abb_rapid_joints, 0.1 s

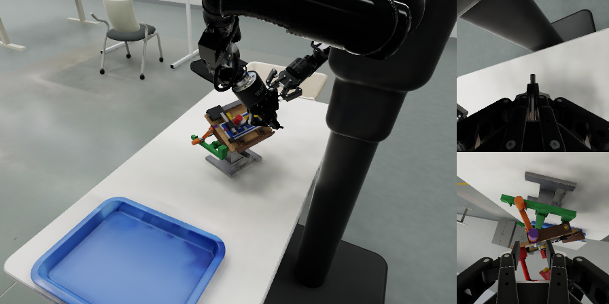R joints 28 -44 10 92 32 12 -6, 302 -92 182, 36 80 -48, -93 27 -26, 40. L joints -97 19 38 -93 7 -42 9, 199 97 211, -40 -39 -83, 9 88 -46, 6. Camera -76 807 677, 41 -69 -60, -86 -52 1
T_ROB_R: MoveAbsJ [28.1,-44.1,9.7,91.6,32.0,11.8,-5.9], vmax, fine, tool0;
T_ROB_R: g_MoveTo 40.2;
T_ROB_L: MoveAbsJ [-97.4,18.9,37.9,-93.2,6.8,-41.6,9.2], vmax, fine, tool0;
T_ROB_L: g_MoveTo 6.2;

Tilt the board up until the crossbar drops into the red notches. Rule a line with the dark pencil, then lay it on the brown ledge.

T_ROB_R: g_MoveTo 41.0;
T_ROB_L: MoveAbsJ [-95.9,17.2,37.5,-89.4,7.3,-43.3,8.5], vmax, fine, tool0;
T_ROB_L: g_MoveTo 0.0;
